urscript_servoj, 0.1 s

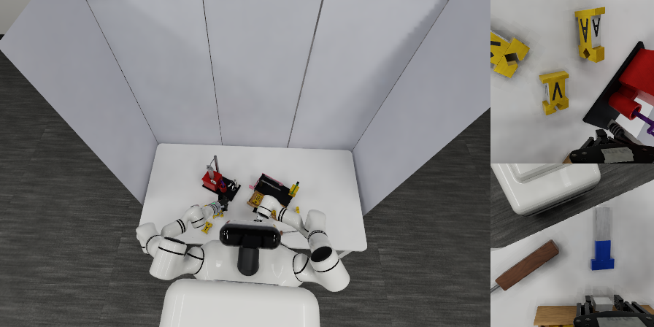R joints 49 121 -138 -62 30 65 269, 337 -51 28, 24 4 -97, 35 93 12, 41. L joints -21 -98 141 84 -8 -32 -171, 387 131 61, 57 -30 -77, 82 30 49, 0. Camera -151 -2 1458, 48 3 -88, 7 -100 0
servoj([0.8468, 2.1041, -2.4075, -1.0740, 0.5255, 1.1412, 4.6927]) # right
rq_move(84) # right
servoj([-0.3581, -1.7127, 2.4538, 1.4601, -0.1443, -0.5542, -2.9838]) # left
rq_move(255) # left

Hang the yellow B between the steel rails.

servoj([0.8468, 2.1035, -2.4093, -1.0753, 0.5263, 1.1413, 4.6927]) # right
rq_move(83) # right
